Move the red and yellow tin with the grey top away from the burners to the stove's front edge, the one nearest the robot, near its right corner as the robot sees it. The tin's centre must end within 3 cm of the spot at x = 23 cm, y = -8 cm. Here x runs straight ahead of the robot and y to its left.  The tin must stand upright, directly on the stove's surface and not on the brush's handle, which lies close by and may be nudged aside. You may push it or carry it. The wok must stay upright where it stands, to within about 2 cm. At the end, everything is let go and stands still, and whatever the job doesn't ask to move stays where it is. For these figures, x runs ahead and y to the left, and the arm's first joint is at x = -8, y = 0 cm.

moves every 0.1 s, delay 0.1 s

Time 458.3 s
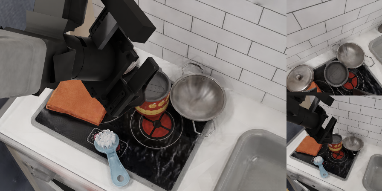C559 R492654339563568538552499414074

R499504497
hold
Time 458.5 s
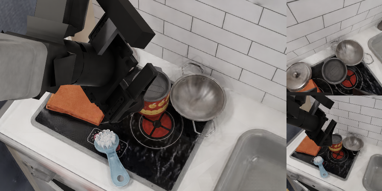C559 R492655338563568537552498414074

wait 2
R506506505
R511514509
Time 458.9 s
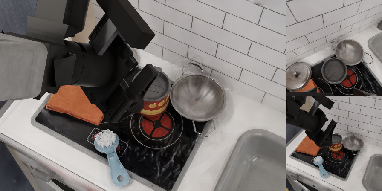C559 R492656338563568537552498414074

R516519513
R518515516
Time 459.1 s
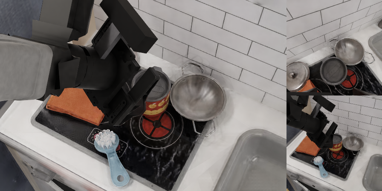C559 R494661337563570533550496414074

R515505520504498499500
R513498524506497498500
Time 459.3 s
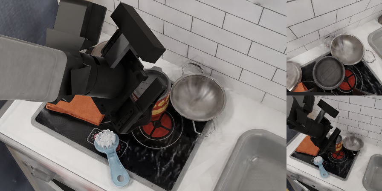C559 R497665337564571531549494413074

R511496524506497499500
R510497521505497499500
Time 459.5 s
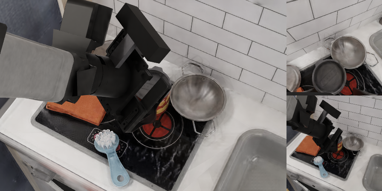C559 R498666340564569533549496413074

R510498518503497500500
R508497515503497500500
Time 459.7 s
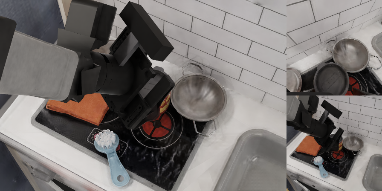C559 R499667341564569534549496413074

R507498514502497500500
R507498513502497499500
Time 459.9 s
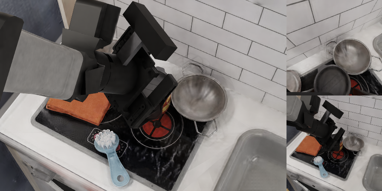C559 R500667341564569534549497413074

R507499514502497499500
R506498513502497500500
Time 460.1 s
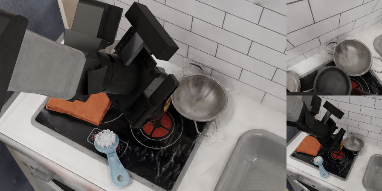C559 R501668342564569533549496413074

R505496512503497500500
R504493512503497500500
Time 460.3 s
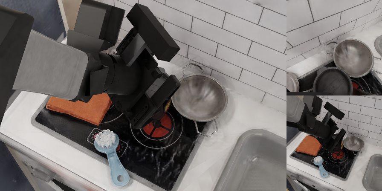C559 R501669342564569533549496413074

R503493511503497500500
R502493510502497500500
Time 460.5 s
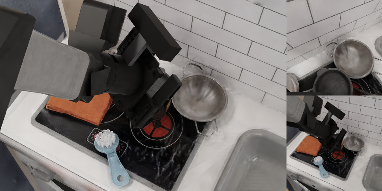C559 R502669342564569534549497413074

R502493510502497500500
R502494509
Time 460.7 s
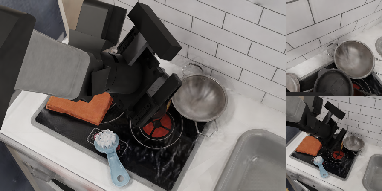C559 R502668343564569535550497414074

R501496506
R500499502
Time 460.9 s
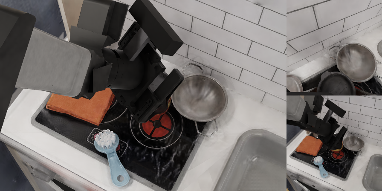C559 R502667345563568536551498414074

hold
hold
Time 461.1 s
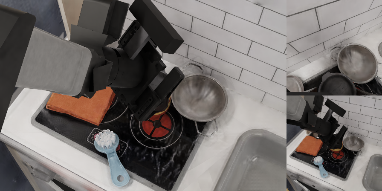C559 R502667345563568537552498415074

hold
R500500499500501500471
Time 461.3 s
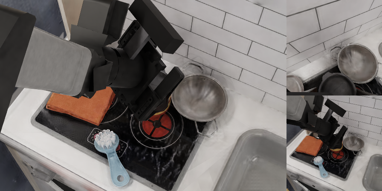C559 R502667345563568537552498415074

R500500499500501500471
R500500499500501500482
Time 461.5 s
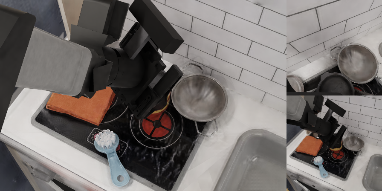C559 R502667345563568537552498415062

R500500499500501500483
R500500499500501500483
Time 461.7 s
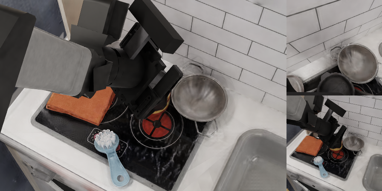C559 R502667345563568537552498415062

R500500499500501500483
R500489499
R501477498
R501465496
R502454494
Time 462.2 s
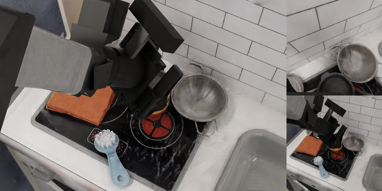C559 R502667344563569536552497415062

R502459497
R502471498
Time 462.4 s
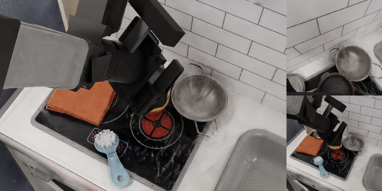C559 R502659344563568537552498414062

R501487497
R499496494
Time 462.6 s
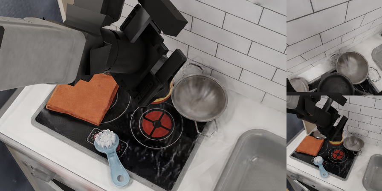C559 R503657345563568537552499414062

R499495495
R500494497
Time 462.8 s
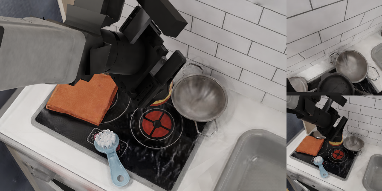C559 R502657344563568536552498414062

R500493498
R501493500
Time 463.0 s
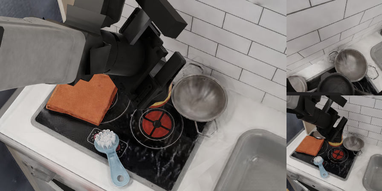C559 R502657343563569536551497414062

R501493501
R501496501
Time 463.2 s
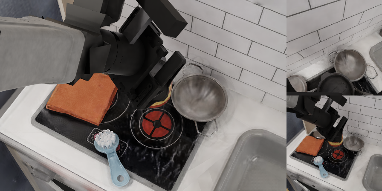C559 R502656343563569536551498414061

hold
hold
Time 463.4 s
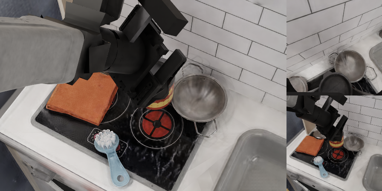C559 R502655343563568536551498414061

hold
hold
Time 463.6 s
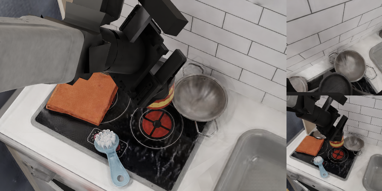C559 R502655343563568536551498414061

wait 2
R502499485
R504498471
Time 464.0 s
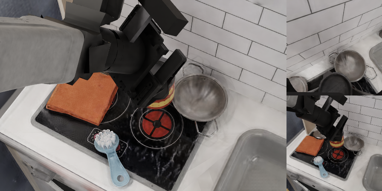C559 R503655343563568536551498414061

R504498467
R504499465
